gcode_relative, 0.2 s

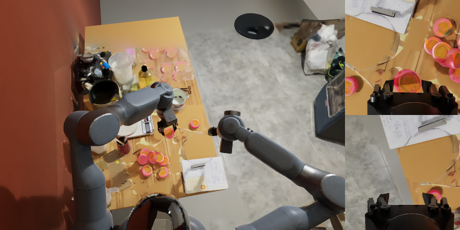R 488 -220 162, 35 -2 -93, 5 100 -1, 67. L 497 20 116, -8 -10 -99, -49 87 -5, 55. Camera 16 -27 1146, 49 3 -87, 7 -100 1

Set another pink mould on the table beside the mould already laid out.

T1 G91 G1 X0.3 Y0.0 Z0.6 A0.0 B0.0 C0.0 S68.1
T2 G91 G1 X26.0 Y-20.5 Z-1.6 A-2.6 B2.8 C13.9 S41.0
